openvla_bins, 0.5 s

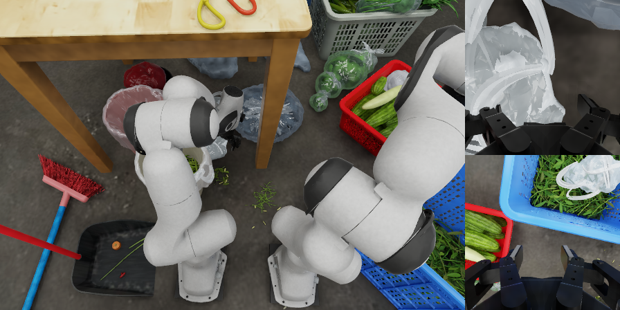R 568 -97 827, 1 48 88, -60 70 -38, 49. L -41 -48 1289, -14 55 82, 88 45 -15, 85. Camera 1146, 0 -48 -88

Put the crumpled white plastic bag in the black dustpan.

128 128 128 128 128 128 148 128 129 128 129 127 128 67
